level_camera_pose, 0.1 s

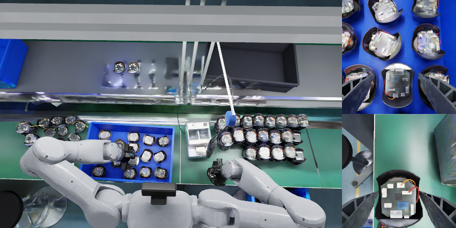R 227 1187 80, -26 97 1, 3 0 100, 64. L -236 1195 159, 36 93 -2, -3 0 -100, 73. Camera 1254, -1 94 35, 100 1 0
R557797270474597501503500600064 L441799290536593498497500400073

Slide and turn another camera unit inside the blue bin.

R552798270473596501502499600050 L445798290536593501502500400078
